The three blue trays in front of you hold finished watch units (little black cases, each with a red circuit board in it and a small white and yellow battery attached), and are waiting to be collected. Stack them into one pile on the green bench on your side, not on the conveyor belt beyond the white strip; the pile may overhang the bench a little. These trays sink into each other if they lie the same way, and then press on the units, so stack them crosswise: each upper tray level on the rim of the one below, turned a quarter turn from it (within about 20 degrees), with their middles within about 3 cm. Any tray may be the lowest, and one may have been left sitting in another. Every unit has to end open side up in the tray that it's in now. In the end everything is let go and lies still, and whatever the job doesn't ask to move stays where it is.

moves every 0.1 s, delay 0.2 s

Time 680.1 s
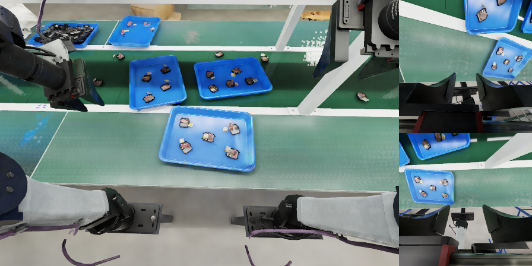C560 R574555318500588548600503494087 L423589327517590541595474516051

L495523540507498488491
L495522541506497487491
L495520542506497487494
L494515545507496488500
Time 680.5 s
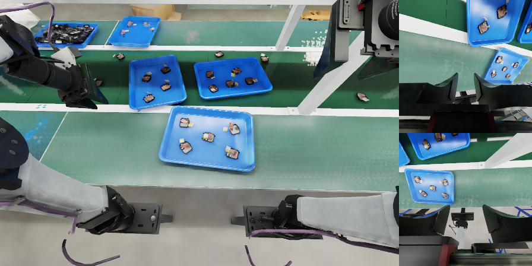C560 R574555318500588548600503494087 L420600338525587543592466517038

L494510548509496489500
L494508548509496489500
L496508549509496489500
L498508550509496489500
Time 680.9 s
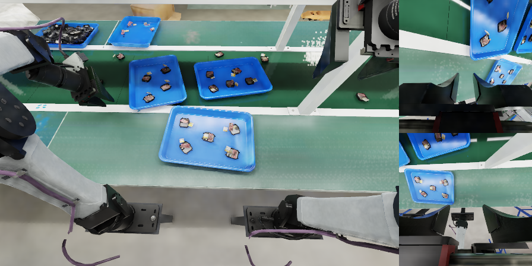C560 R574555318500588548600503494087 L418607348529584546589459519037

L500507550509497489500
L500502551509497490500
L503499548509497491500
L506496543508498491500
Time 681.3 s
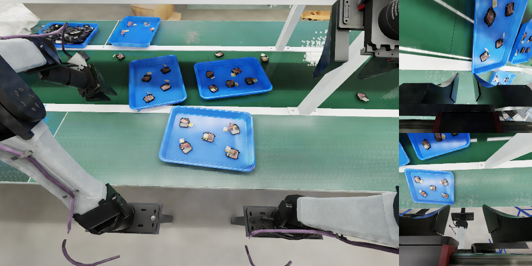C560 R574555318500588548600503494087 L414613361532579552585452521037

L508495537507499492500
L508494529506499493500
L509497523504500493500
L511498520504501494500
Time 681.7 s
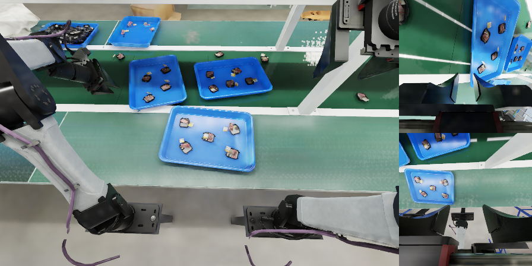C560 R574555318500588548600503494087 L413615373533575558582447521037

L511499519504501495500
L512500517503501495500
L511499516503501495500
L510500516503501495500
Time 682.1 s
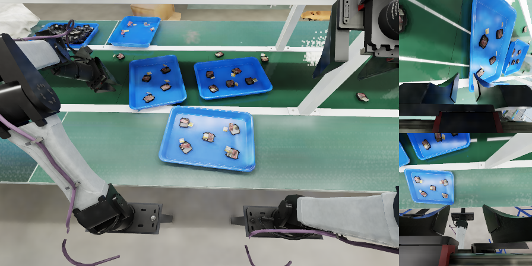C560 R574555318500588548600503494087 L414616377533574559581446521037

L509500516503501495500
L509499514503502496500
L508497512503502496500
L508496509502502496500
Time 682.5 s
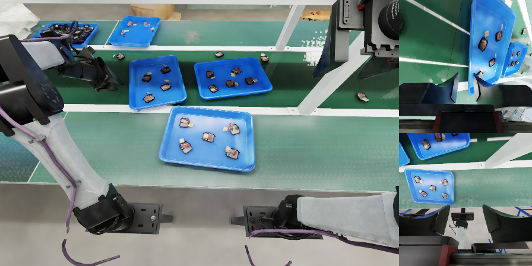C560 R574555318500588548600503494087 L415617379534573559581445522037

L507495508502502496500
L507496508502502496500
L508497507502502496500
L508498505501502496500
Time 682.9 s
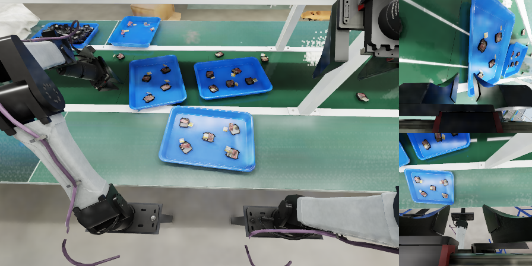C560 R574555318500588548600503494087 L415617380534573560581445521037

L506498503501501497500
L503498502
hold
hold
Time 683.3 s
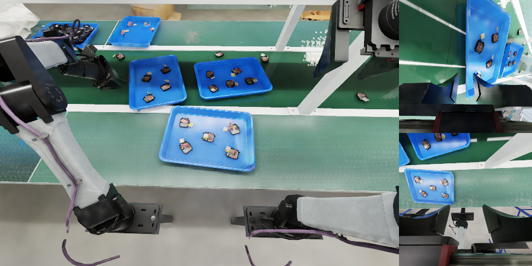C560 R574555318500588548600503494087 L417617381537571560579442519037

hold
hold
L502503503
L505506506
L508510510
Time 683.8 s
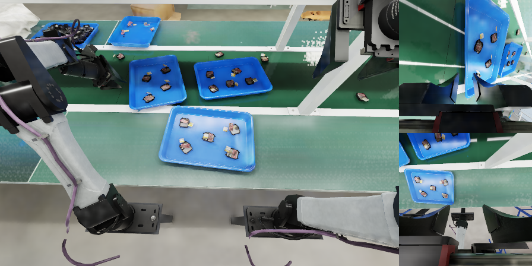C560 R574555318500588548600503494087 L417616382537570561579442519037

L511515513499500500500
L510518514
L507517514
L502511511
